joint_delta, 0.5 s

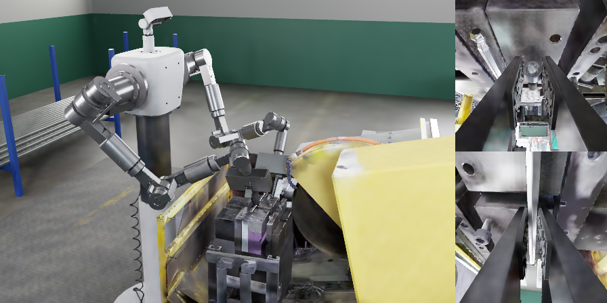R joints 131 -102 -102 -74 23 102 114, 463 -15 25, 10 44 -89, -99 1 -11, 8. L joints -111 -101 116 -92 -34 93 -126, 497 71 23, 1 -64 -76, 100 1 0, 14. Camera 958 -1669 868, -33 88 -34, 94 35 0

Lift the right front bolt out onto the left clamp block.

R503517475508529484516515 L498529530504474468485512
